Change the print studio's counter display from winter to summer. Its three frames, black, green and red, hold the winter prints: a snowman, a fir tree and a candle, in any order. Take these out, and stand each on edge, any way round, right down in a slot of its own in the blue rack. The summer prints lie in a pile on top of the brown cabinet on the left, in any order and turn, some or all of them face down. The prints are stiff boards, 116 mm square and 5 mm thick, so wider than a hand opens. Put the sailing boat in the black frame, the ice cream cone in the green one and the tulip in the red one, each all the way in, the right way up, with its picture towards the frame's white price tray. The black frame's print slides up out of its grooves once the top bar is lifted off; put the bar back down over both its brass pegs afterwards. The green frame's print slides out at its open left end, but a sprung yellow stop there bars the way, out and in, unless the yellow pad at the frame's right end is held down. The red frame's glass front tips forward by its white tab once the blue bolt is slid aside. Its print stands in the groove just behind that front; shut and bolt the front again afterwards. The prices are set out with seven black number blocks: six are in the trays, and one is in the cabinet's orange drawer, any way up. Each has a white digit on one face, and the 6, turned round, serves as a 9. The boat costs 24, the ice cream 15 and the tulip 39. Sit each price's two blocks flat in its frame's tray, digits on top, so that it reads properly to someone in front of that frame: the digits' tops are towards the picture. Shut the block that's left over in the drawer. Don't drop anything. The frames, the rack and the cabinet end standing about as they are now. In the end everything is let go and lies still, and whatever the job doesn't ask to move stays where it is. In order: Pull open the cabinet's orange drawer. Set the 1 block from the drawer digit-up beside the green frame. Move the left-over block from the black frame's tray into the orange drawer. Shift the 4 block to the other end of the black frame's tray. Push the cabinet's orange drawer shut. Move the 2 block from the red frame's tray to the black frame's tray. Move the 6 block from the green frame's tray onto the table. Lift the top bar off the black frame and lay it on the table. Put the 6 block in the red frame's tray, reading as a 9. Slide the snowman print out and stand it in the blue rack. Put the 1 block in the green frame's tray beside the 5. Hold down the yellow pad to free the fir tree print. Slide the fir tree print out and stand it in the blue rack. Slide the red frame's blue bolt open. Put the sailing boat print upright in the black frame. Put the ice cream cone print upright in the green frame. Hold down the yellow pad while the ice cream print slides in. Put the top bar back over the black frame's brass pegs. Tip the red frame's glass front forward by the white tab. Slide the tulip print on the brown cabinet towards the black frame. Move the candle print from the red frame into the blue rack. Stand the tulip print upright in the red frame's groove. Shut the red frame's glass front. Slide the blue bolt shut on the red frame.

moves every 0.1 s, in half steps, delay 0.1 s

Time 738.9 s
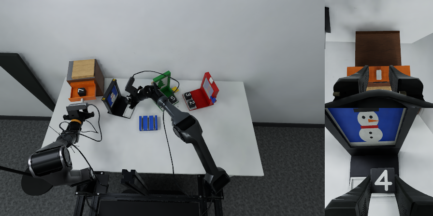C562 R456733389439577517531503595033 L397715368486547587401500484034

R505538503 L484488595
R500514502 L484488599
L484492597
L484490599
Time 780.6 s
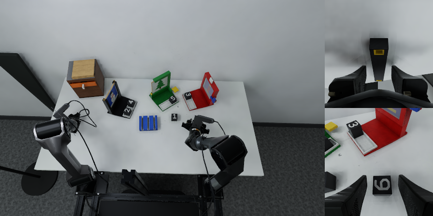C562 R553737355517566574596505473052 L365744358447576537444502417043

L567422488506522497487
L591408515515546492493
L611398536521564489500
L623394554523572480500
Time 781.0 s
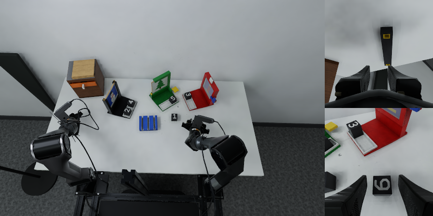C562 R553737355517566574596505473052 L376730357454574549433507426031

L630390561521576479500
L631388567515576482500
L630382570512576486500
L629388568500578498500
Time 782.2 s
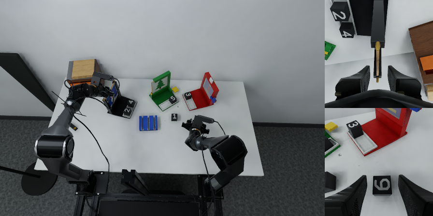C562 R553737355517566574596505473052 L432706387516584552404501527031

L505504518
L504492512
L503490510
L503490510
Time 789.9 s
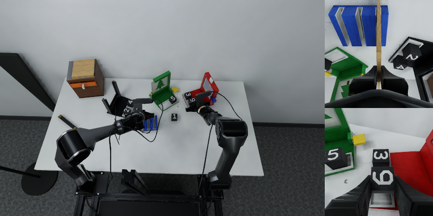C562 R550740390471562573594503534033 L475721362496583555400500492005

R501518490
R499512494
R500514498
R500518500
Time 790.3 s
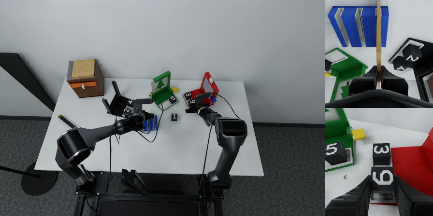C562 R550742389471564571594504534034 L475721362496583555400501491005

R500514500
R498506500
hold
hold
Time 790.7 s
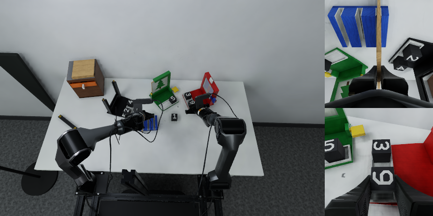C562 R550744389472564571594504534034 L475721362496583555400501491005

hold
R498500500500500500516 L498500500500498500516
R498500500500500500516 L498500500500498500516
R498500500500500500513 L500500500500500500511
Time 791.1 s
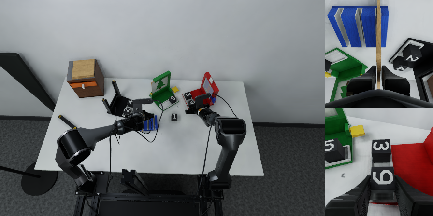C562 R550744389472564571594504534047 L475722362495583555400501491019

hold
R500478500 L501482490
R500456498 L501466478
R499434496 L502456469
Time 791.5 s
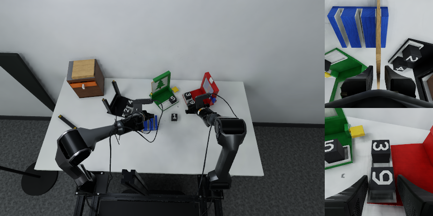C562 R550743389472564571594504534048 L475721361496583555400501491020

R497420496498502500500 L501452467
R472424478488512498500 L501466478
R447432459475520496500 L502478488
R419452433465530493500 L505484495
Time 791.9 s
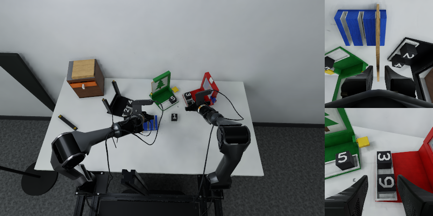C562 R547733386473567569595506531048 L475716357495583555400500491020

R407466419460538492500 L506486497
R408486415460542492500 L504488499
R415498418462542491500 L502494500
R442518440473536494500
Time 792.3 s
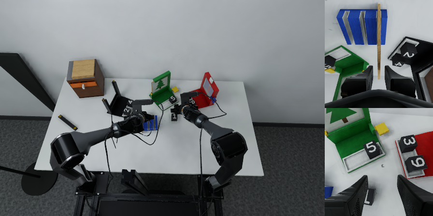C562 R529728373487582556599506513048 L476715357496583555400501491020

R466540459481528495500
R491552479489518496500
R501548494497510496500
R506528501499504496500
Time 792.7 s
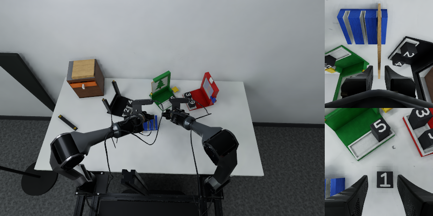C562 R522734366495588548600506499048 L476714357496583555400501491020

R507512503
R505502503
R504500501
R504498501
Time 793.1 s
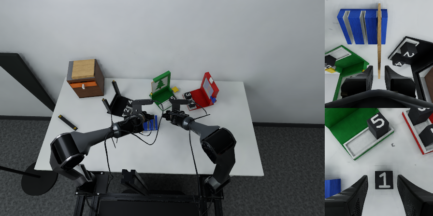C562 R522737366496588548600505498048 L476714357496583555400501491020

R504498501
R504500501
R504500501
R504500501
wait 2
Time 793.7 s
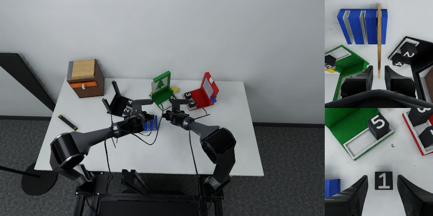C562 R522737366497587548600505499048 L476714357496583555400501491020

R507518503
R511538504500504500500
R510552502
R506554501
R498536498
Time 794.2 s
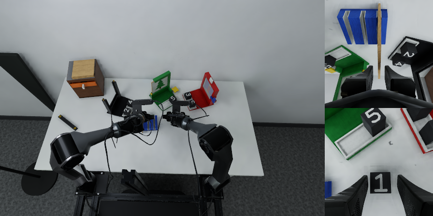C562 R524744366499588548600503497048 L476714357496583555400501491020

R491516495500498502500
R491504495
R493502497
R495502497
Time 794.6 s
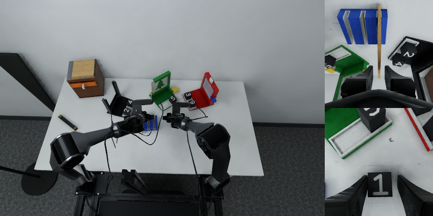C562 R524746366499587549600503496048 L476714357496583555400501491020

R495502497
R495502497
R495502497
R495502497
R497502496
R500502498500498500460
R500500498500500500460
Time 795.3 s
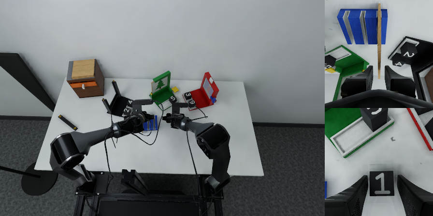C562 R523746366498587548600504497034 L476714357496583555400501491020

R500500500500500500467
R500500500500500500468
R500500500500500500468
R500500500500500500468
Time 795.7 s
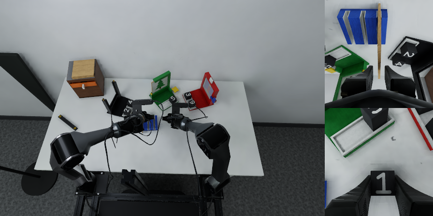C562 R523746366498587548600504498033 L476714357496583555400501491020

R500472500
R500446500
R498422502
R499406508502498502490
R486420526500482500490
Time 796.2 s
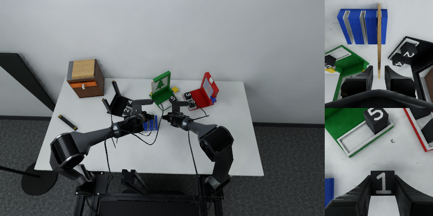C562 R523738366497588548600504499034 L476714357496583555400501491020

R472438545498466498490
R461458564498450498490
R454474574498442498490
R451492576500436498490
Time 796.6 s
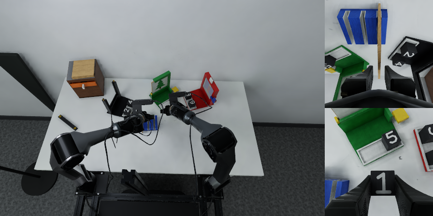C562 R518731373488589545598503519034 L476714357496583555400501491020

R449498576504436501490
R459512565507446503490
R468522553509458503490
R479532535507476503490
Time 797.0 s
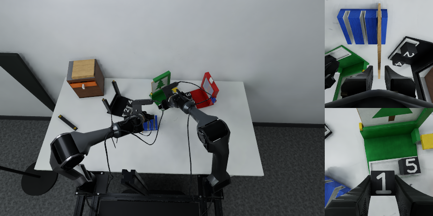C562 R510735385473589537585504553034 L476714357496583555400501491020

R487536524507490505490
R494518517507498505490
R498502514507502503490
R500494512
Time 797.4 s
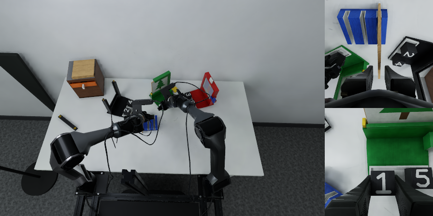C562 R508740386471588536582504557034 L476714357496583555400501491020

R499492510
R501492510
R499492510
R499492508
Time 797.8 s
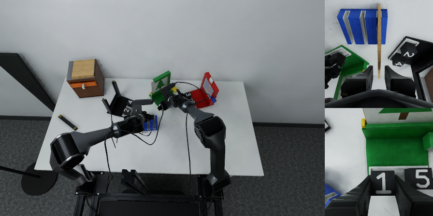C562 R508740387471588537582504557034 L476714357496583555400501491020

R501494508
R501494506
R501496504
R501496504
